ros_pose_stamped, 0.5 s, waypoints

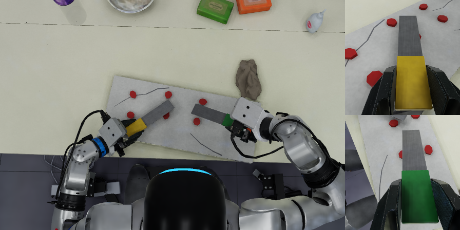R 221 -122 127, 27 59 -76, 90 -44 -2, 31. L 220 117 49, 50 -75 -43, -82 -58 4, 31. Camera 76 23 921, 20 0 -98, 0 -100 0
right_pose: {position: {x: 0.2205, y: -0.1223, z: 0.1265}, orientation: {x: -0.799, y: -0.493, z: -0.289, w: 0.189}}
right_gripper: {position: 0.0314}
left_pose: {position: {x: 0.2205, y: 0.1171, z: 0.0493}, orientation: {x: 0.757, y: -0.379, z: 0.463, w: 0.261}}
left_gripper: {position: 0.0314}

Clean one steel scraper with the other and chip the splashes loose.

right_pose: {position: {x: 0.2240, y: -0.0889, z: 0.1262}, orientation: {x: -0.766, y: -0.547, z: -0.266, w: 0.207}}
right_gripper: {position: 0.0000}
left_pose: {position: {x: 0.2227, y: 0.0842, z: 0.0560}, orientation: {x: 0.719, y: -0.433, z: 0.462, w: 0.286}}
left_gripper: {position: 0.0000}
